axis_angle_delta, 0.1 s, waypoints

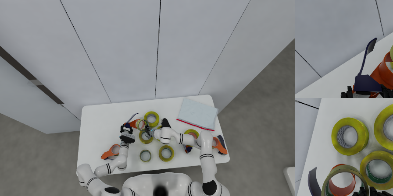R 395 46 182, 37 32 -87, -80 -36 -47, 7. L 440 194 157, 84 -4 -53, -29 -88 -39, 51. Camera 59 47 1397, 45 -2 -90, -8 -100 -2

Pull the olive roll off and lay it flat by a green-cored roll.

right position: 2.0 -5.7 -2.2; rotation: -0.98 0.16 -0.06 1.0; gripper: 0.0
left position: -0.8 4.1 -3.6; rotation: -0.56 0.35 0.75 22.9; gripper: 1.0
